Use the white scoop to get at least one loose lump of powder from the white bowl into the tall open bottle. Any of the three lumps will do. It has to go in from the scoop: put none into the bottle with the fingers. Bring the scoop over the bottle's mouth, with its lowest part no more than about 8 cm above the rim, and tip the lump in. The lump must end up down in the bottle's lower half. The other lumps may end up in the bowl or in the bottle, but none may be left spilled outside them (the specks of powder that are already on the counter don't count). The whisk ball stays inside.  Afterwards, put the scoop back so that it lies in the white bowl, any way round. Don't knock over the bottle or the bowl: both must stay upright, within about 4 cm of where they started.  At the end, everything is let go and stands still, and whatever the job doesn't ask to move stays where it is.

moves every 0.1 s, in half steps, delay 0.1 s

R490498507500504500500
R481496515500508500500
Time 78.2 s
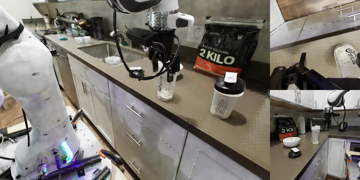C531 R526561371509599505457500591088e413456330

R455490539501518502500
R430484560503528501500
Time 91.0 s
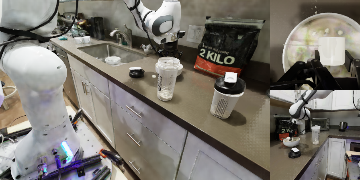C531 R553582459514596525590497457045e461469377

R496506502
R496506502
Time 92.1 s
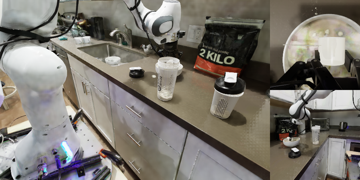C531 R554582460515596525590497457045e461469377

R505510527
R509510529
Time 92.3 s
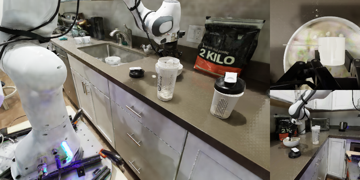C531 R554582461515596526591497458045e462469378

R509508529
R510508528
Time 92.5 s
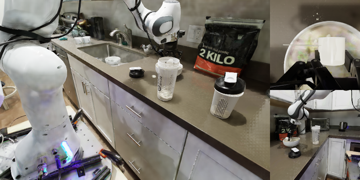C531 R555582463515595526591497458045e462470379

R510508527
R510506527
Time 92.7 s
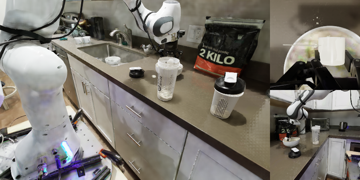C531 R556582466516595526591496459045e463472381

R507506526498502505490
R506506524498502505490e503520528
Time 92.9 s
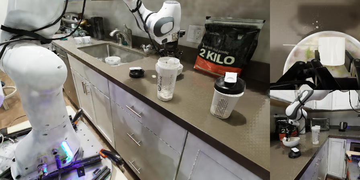C531 R557582468516595527591496459045e464472382

R502506517500504504490e498512522
R499506512505502502490
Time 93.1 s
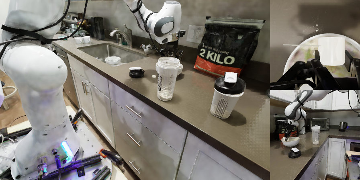C531 R557582469516595527591497458045e464473383

R497508506508500498490
R498508501512500496490
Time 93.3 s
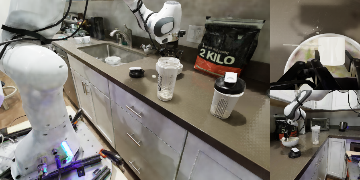C531 R558582470516595529591498458045e464474384

R495508496514500493490
R493508490516500492490
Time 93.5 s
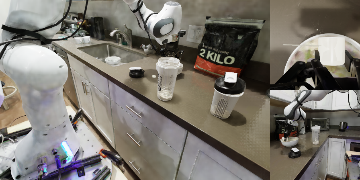C531 R558582471517593532590498457045e464474384

R487508484519498492490
R483508477519498492490
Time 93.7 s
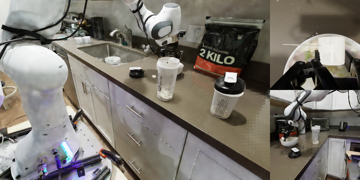C531 R559582472520591536590498457045e464474383

R482506474520498492490
R481502472520498492490
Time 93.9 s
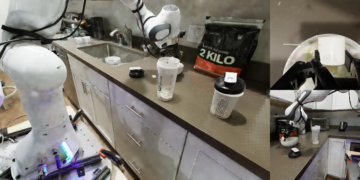C531 R559582472522587543590498457045e465473381

R480498467520492492490
R482492466519484492490
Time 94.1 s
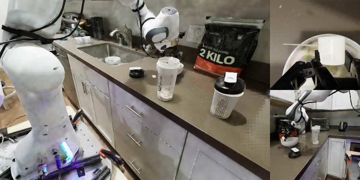C531 R559582472524585547590498457045e465472380

R483486464520474494490
R487482462520466496490
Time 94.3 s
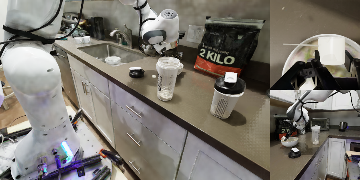C531 R558582471524581553592499460045e467471377

R484474461519458497490
R481466465515450499490
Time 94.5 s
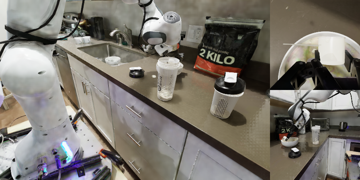C531 R559581469521578559594499466045e469471373

R477456469513444500490
R474448477513440500490
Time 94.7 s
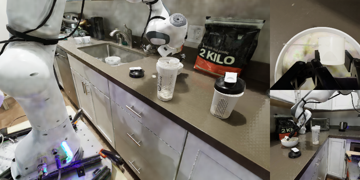C531 R558581466514576563598500478045e471471370

R474442484512440496490
R475440484508438494490
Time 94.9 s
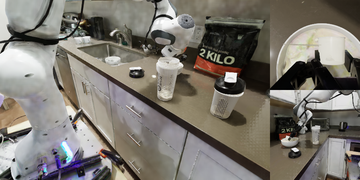C531 R557580465505574567600501491045e472470367

R474444480503438489490
R473448474501438486490
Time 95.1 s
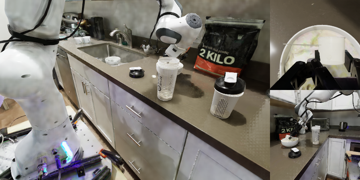C531 R555577464495572569600498510045e473470365

R474452468499440485490
R473456467498440483490
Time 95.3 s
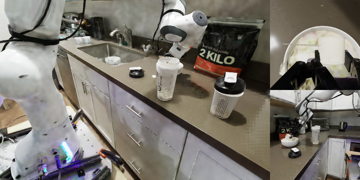C531 R554575463488572568597494524045e474470364

R474456464498440483490
R476458463495440482490
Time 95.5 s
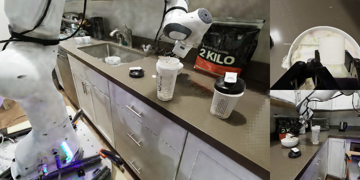C531 R552573461482573566592490537045e474470363

R479462464496448484490
R482466466495454487490
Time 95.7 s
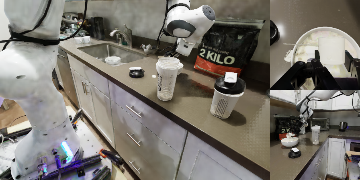C531 R551571460478574564588486546045e475470362

R486472473495468491490
R491478475495480496490
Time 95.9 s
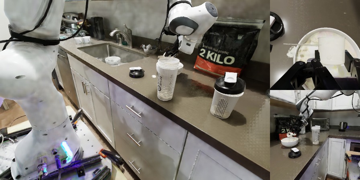C531 R550570459474575561582483555045e475470362

R495484478496488500490
R495486478496492500490
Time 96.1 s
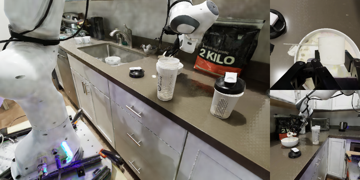C531 R550569459473575561580482558045e475470362

R496486480496494500490
R496486480496494500490
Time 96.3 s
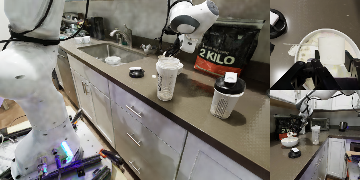C531 R550569459473575560579482558045e475470362

R496486480494494501490
R496486480494494501490
R496486480494494501490
R496486480495494503490
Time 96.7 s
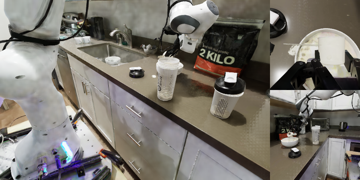C531 R550569459473575560579482559045e475470362

R497486481496494502490
R498486483
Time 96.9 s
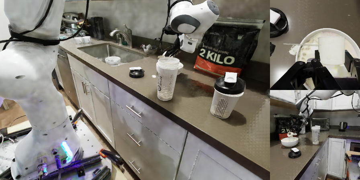C531 R549569458472575560578482560045e475470362

R499488485
R497488486
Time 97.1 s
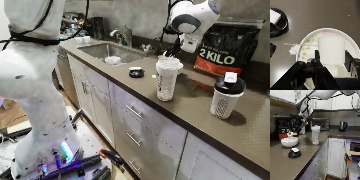C531 R550569458472575560578482560045e475470362

R497488486
R497488486
R497490486
R497490486
R498490488
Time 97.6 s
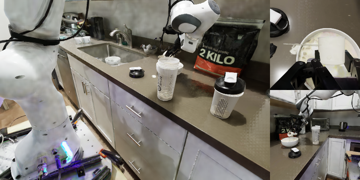C531 R549569458471575559578483560045e475470362

R499490489
R497492490
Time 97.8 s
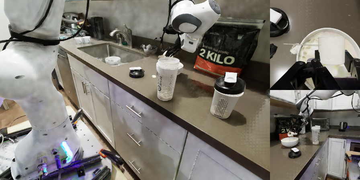C531 R550569458471575559578483560045e475470362

R498492492
R496494493
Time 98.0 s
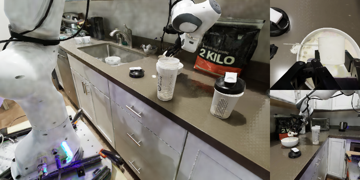C531 R550568457471575559578483561045e475470362

R496494493
R496494493
R496494493
R496494493
R498494492
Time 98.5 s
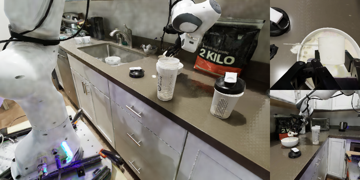C531 R549568457470575559577483561045e475470362

R499494494
R498494496
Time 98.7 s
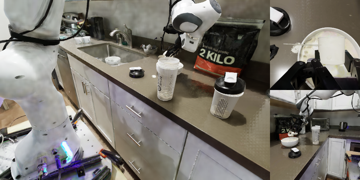C531 R550568457470575559577483561045e475470362

R497496499
hold
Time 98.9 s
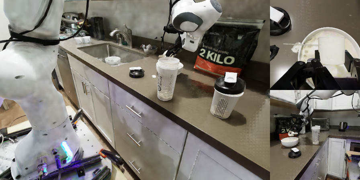C531 R550568457470576558577483561045e475470362

hold
hold
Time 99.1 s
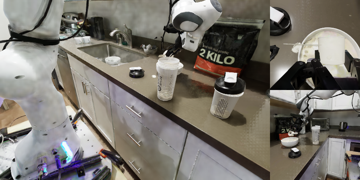C531 R550567457470576558577483561045e474470361

hold
R494490489
R492482480
R485454449496500500490
R479432421495500498490
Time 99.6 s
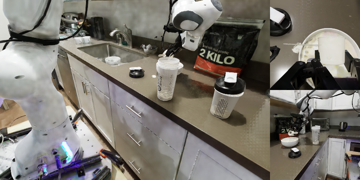C531 R549566456470576558577483561045e474469361

R476414395492500497490
R474404378489500497490
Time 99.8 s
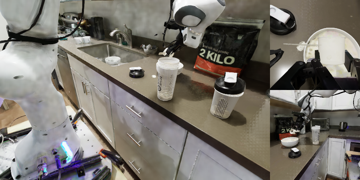C531 R548560449470576557577484562045e469466358

R476406368486498496490
R476412365486498494490
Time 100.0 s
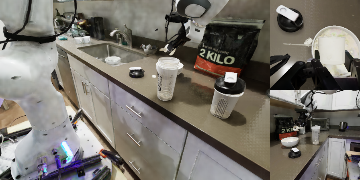C531 R548554442470578555576485563045e465463356

R480422364484498495490
R483432364481498494490
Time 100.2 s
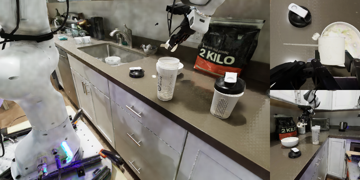C531 R547546431470580551575487565045e460460353

R484444362478498493490
R485454361476498492490
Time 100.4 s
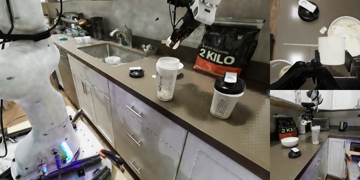C531 R546541421471583547574489566045e455458351

R484474362470498491490
R484490363467496488490
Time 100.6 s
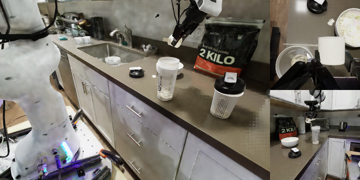C531 R545536406472588539574494567045e450456349

R484504393464498483490
R484512423465498480490
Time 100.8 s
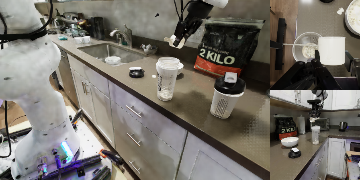C531 R544536396475592529573498568045e446455348

R487512462466498475490
R494510489468498469490
